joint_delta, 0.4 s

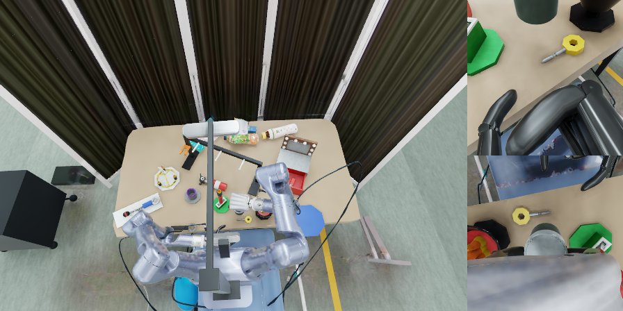R joints 103 -79 -53 -125 -68 86 -35, 264 -75 123, 0 -1 -100, 19 98 -1, 52, tips -13 86 138, -25 124 153, -27 73 96, -43 81 86, -57 79 69. L joints -46 -107 15 -71 132 64 92, 175 -21 36, 60 -44 -67, -59 -81 0, 65, tips 25 76 135, 44 129 148, 37 72 85, 53 78 76, 67 77 62. Camera -114 -38 1331, 48 -2 -88, -6 -100 -1

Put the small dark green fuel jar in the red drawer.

R457575475490488495536450t500500500i500500500 L386529468437459430407508i500500500
